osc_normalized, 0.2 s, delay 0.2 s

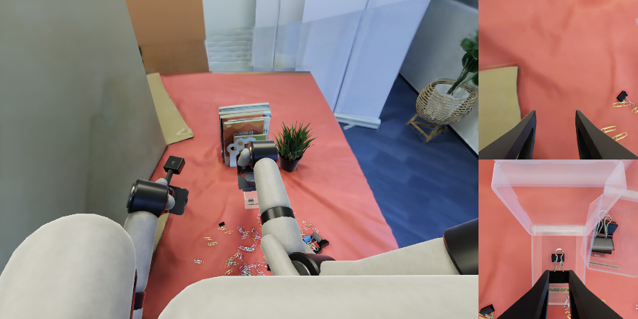R 539 17 85, 35 5 -94, 10 -99 -1, 17. L 459 232 124, 53 -15 -84, -26 -96 0, 35. Base. Camera 65 61 693, 70 0 -71, 0 -100 0

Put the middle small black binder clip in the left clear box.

[0.002, 0.003, -0.050, 0.001, -0.003, 0.000, 0.94, 0.000, 0.000, 0.000, 0.000, 0.000, 0.000, 0.24, 0.000, 0.000, 0.000]
